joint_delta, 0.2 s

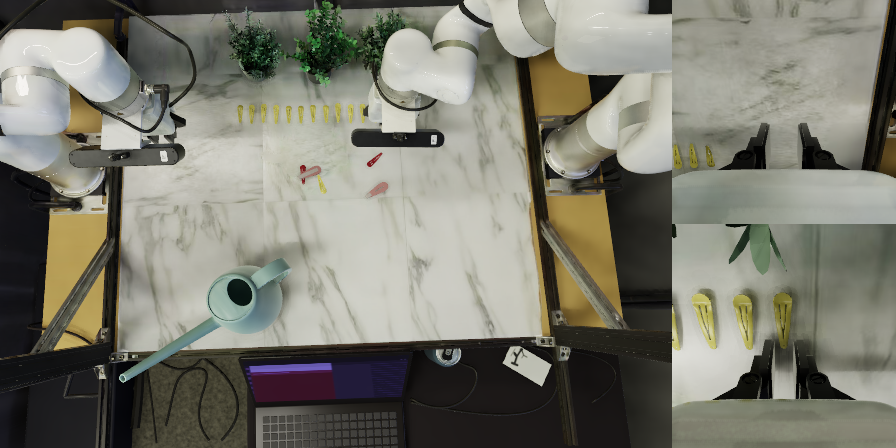R joints -11 11 -37 2 26 -100, 83 -141 15, 0 -1 -100, -4 -100 1, 15. L joints 7 -51 -9 0 59 97, 29 316 126, 0 0 -100, 1 100 0, 23. Camera -310 -8 967, 17 -1 -98, -4 -100 0

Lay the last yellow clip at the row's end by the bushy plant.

R500492501499506501499 L500500500500500500501
